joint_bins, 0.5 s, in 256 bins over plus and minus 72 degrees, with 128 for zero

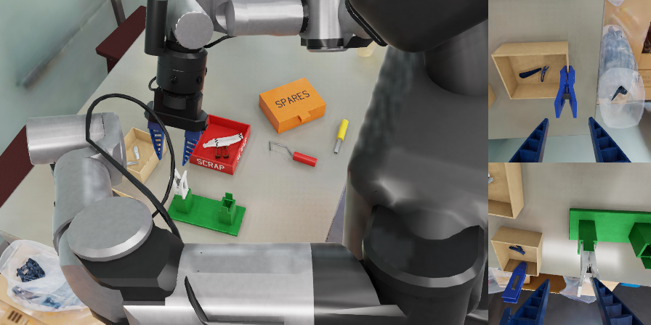R joints -55 -35 34 -78 -72 84 29, 431 -47 153, 0 43 -90, -99 -15 -8, 45. L joints -85 40 -83 -68 -100 -63 41, 531 123 143, 24 -1 -97, 5 100 0, 41. Camera 85 414 937, 22 -53 -82, -92 -38 0

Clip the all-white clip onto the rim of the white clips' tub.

130 128 126 125 123 130 133 114 128 128 128 128 128 128 128 106
